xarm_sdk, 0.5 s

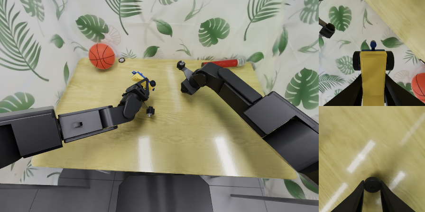R 628 -93 41, 28 31 -91, 72 -70 -2, 26. L 603 91 123, 93 -36 -7, 21 66 -72, 30. Base. Camera 218 27 579, 51 0 -86, 0 -100 0
right.set_servo_cartesian([627.7, -93.0, 40.6, -178.8, -24.8, 45.3])
right.set_gripper_position(218)
left.set_servo_cartesian([603.2, 91.4, 123.3, -95.3, 43.6, -114.9])
left.set_gripper_position(257)
base.move(0.0, 0.0, 0.0)

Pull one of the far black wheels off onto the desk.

right.set_servo_cartesian([628.6, -99.5, 27.4, -179.0, -24.2, 45.3])
right.set_gripper_position(3)
left.set_servo_cartesian([603.2, 91.4, 123.3, -95.4, 43.6, -115.0])
left.set_gripper_position(0)
base.move(-0.1, 0.2, 0.0)
